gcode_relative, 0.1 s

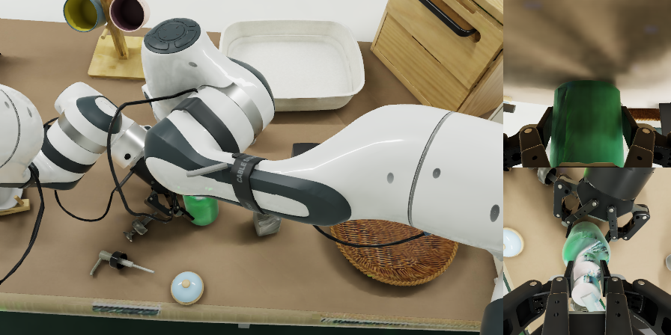R 390 95 162, 2 -1 -100, 99 -14 2, 31. L 391 97 32, -39 -75 -53, 89 -45 -1, 70. Camera -3 1 851, 52 -1 -86, 4 -100 4

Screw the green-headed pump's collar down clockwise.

T1 G91 G1 X-0.3 Y-0.3 Z-0.5 A0.1 B0.0 C-8.4 S0.0
T2 G91 G1 X0.0 Y0.0 Z0.0 A0.0 B0.0 C0.0 S29.8
